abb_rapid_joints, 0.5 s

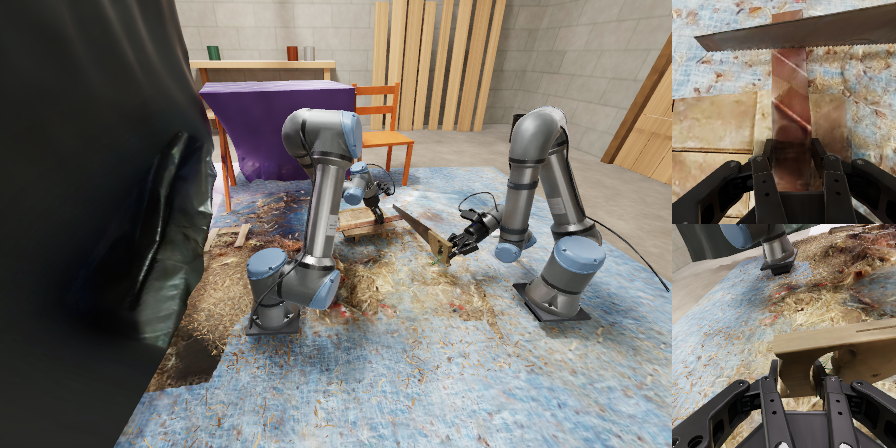R joints -45 -123 -156 46 144 -29, 189 -173 125, -31 82 -48, 94 19 -28, 39. L joints -112 -120 -108 -26 71 52, 508 28 90, 12 -40 -91, -97 -22 -3, 42. Camera -596 306 780, 84 -5 -54, -6 -100 0
T_ROB_R: MoveAbsJ [-45.4,-123.5,-156.1,46.3,143.5,-29.4], vmax, fine, tool0;
T_ROB_R: g_MoveTo 38.7;
T_ROB_L: MoveAbsJ [-112.2,-119.7,-108.3,-26.1,71.2,51.9], vmax, fine, tool0;
T_ROB_L: g_MoveTo 42.5;

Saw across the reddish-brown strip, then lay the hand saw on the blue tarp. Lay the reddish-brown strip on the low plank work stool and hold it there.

T_ROB_R: MoveAbsJ [-49.0,-120.7,-151.3,35.0,145.6,-34.5], vmax, fine, tool0;
T_ROB_R: g_MoveTo 0.2;
T_ROB_L: g_MoveTo 1.7;
